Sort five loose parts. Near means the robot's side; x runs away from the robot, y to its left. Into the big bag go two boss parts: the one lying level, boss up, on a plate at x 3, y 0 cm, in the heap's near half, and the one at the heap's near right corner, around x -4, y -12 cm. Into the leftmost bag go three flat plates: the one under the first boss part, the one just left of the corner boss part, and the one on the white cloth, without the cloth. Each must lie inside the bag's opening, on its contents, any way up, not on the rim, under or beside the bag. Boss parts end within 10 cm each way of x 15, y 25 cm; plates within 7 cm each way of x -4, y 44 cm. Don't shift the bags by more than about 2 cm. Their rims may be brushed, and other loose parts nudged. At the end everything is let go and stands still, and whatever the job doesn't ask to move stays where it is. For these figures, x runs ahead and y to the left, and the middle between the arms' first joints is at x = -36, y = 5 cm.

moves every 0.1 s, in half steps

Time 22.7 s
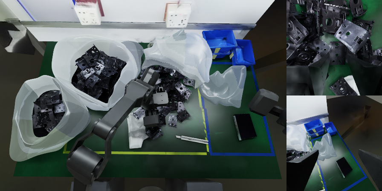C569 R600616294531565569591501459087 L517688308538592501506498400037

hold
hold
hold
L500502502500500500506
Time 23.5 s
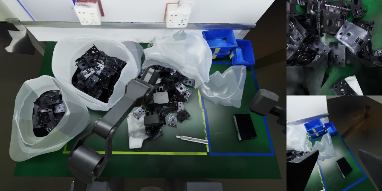C569 R600616294531565569591501459087 L517688308539592500506498400046

L497510506500500500505
L498504504
L500504500
L498504502
L498504502
L498504500
L498506500
L498504500
L498504500
L498504500
hold
L498506500
L498502502500500502495
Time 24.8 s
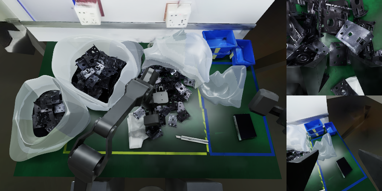C569 R600616294531565569591501459087 L517688308539592500506497400048

L498502500500498504495
L500500502500498502483
L498502502502500502490
L498502500500500502494
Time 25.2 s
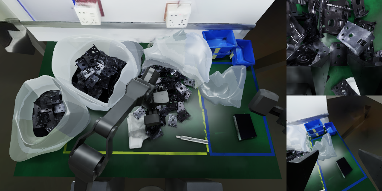C569 R600616294531565569591501459087 L517688309538592500506498400034

hold
hold
L496502500
L498502500500500500506
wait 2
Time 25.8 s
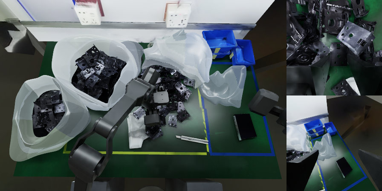C569 R600616294531565569591501459087 L517688309538592500506498400034

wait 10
L490492499498500514500
L482482498499500528500
L476476499498500534500
L476474495498502534500
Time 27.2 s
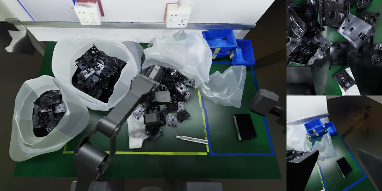C569 R600616294531565569591501459087 L513686309520598499506498400034

L476470495498500532500
L476466495499500530500
L483448494503496512500
L487434492508494497500
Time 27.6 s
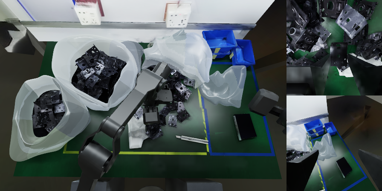C569 R600616294531565569591501459087 L508678308505600500507499400034

L491410487518488486500
L496392479522484482500
L495386473524482481500
L493386473526482481500
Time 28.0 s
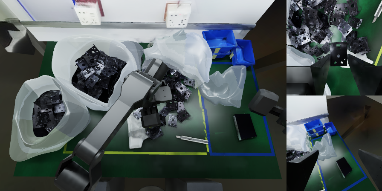C569 R600616294531565569591501459087 L507657304515598516519513403034

L489388475526482481500
L485386474526482481500
L486408478520486484500
L490430485516488488500
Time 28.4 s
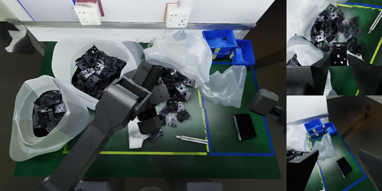C569 R600616294531565569591501459087 L504637300522591534532526409034

L495466493507494493500
L498486496
L500496498
hold
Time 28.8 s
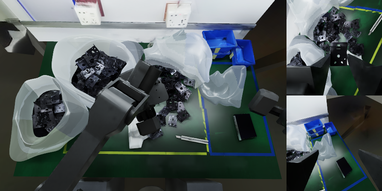C569 R600616294531565569591501459087 L504635300523590536535527410034

L502498498
hold
L502496498
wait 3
L491500505500496500500
L466506518496482500500
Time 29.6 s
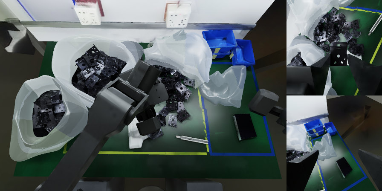C569 R600616294531565569591501459087 L503634300523590537536527411034

L430508534492466497500
L394512546489446495500
L363512549487434492500
L338516544485422490500
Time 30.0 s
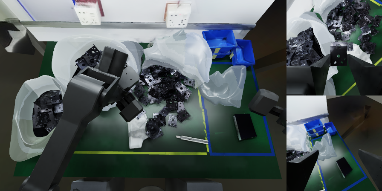C569 R600616294531565569591501459087 L480636309512592537569519430034

L321518530485414488500
L309518512485408486500
L305518494485404486500
L310516474487406486500
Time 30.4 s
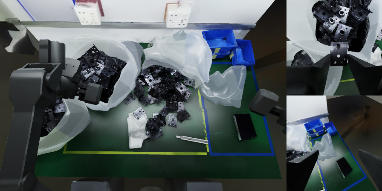C569 R600616294531565569591501459087 L442639310498595531599507485034

L324514459489410487500
L343514448491416487500
L368512444493426487500
L394510445495438489500
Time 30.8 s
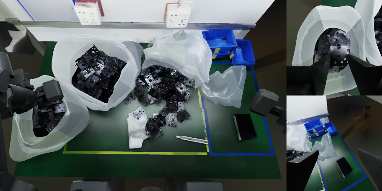C569 R600616294531565569591501459087 L412641300490597522591500541034

L423508455497454492500
L457504471498472496500
L485502488498490498500
hold
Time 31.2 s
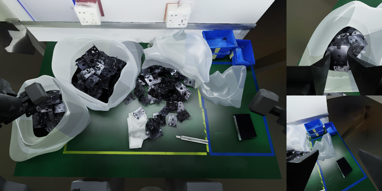C569 R600616294531565569591501459087 L405642295489597519583498556034

hold
hold
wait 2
L498506500
L500508500
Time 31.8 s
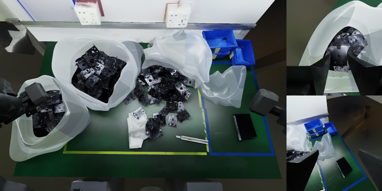C569 R600616294531565569591501459087 L404643295489598519583498555034

L500510500
L500508500
L500506498
L500506498
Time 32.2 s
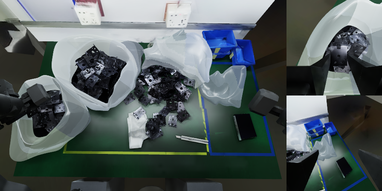C569 R600616294531565569591501459087 L405644294489598519583498555034

L500508500
L500508500
L500510500
L500508500
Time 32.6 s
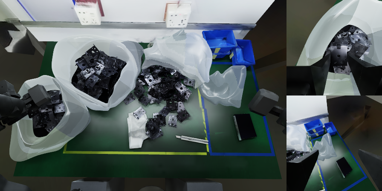C569 R600616294531565569591501459087 L404646294489598519583498555034

L500506500
L500508498
L500508500
L500508500
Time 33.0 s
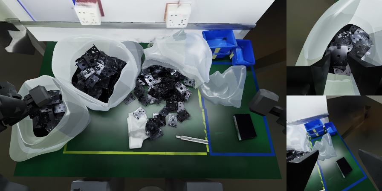C569 R600616294531565569591501459087 L405648294489598519583498555034

L500506500
L502508500
L500508500
L500510500
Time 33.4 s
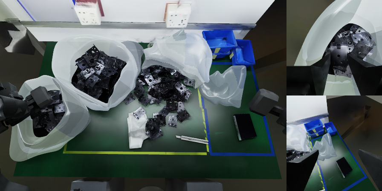C569 R600616294531565569591501459087 L405649294489598519583498555034

L500508500
L500506500
L500508498
L500508500
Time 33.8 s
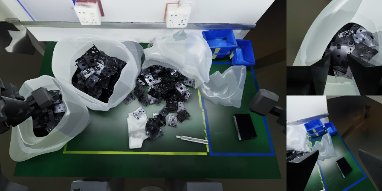C569 R600616294531565569591501459087 L404651294489598519583498555034

L500508498
L500508498
L500500500
L500500500
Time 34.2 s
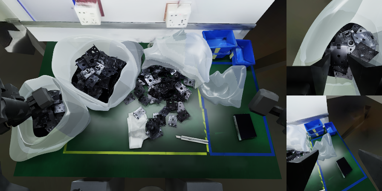C569 R600616294531565569591501459087 L404651294489597520583498555034

hold
hold
L500502500500500500514
L500502500500500500510
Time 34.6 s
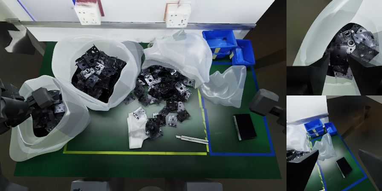C569 R600616294531565569591501459087 L404651294489597520583498556043

L500502500500500500505
hold
L500502500500500500505
hold
